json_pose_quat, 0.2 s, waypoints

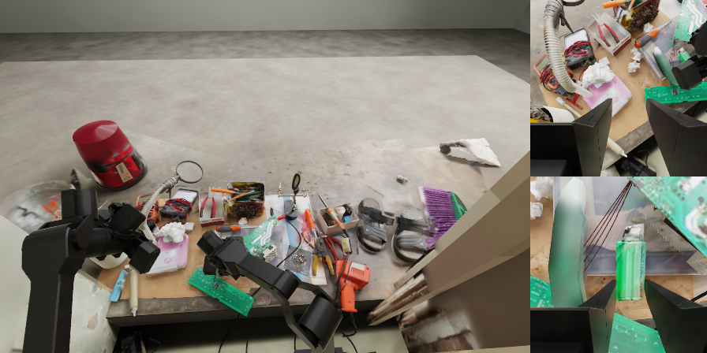R 295 12 70, 34 -4 -94, -10 -99 0, 25. L 282 237 300, 52 -22 -83, -56 -82 -14, 33. Camera -47 -62 858, 70 -4 -72, -5 -100 0
{"right": {"position": [0.295, 0.012, 0.070], "rotation": [0.010, 0.984, -0.051, 0.173], "gripper": 0.025}, "left": {"position": [0.282, 0.237, 0.300], "rotation": [0.022, 0.907, -0.299, 0.294], "gripper": 0.033}}

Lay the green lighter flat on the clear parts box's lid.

{"right": {"position": [0.299, 0.011, 0.067], "rotation": [0.011, 0.984, -0.051, 0.172], "gripper": 0.020}, "left": {"rotation": [0.021, 0.907, -0.300, 0.294], "gripper": 0.034}}
